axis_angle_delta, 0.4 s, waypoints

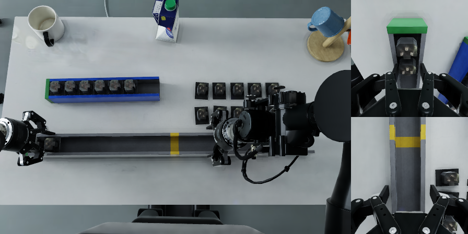R 273 -109 58, 0 26 -97, 100 -1 0, 78. L 276 336 76, 0 -31 -95, 100 -1 1, 47. Camera 149 -1 904, 23 -1 -97, -1 -100 1

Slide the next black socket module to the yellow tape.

right position: 0.0 -0.1 0.0; rotation: 0.16 -0.57 0.81 0.6; gripper: 7.8
left position: -0.2 -0.1 -0.1; rotation: 0.95 0.29 0.07 0.3; gripper: 4.6
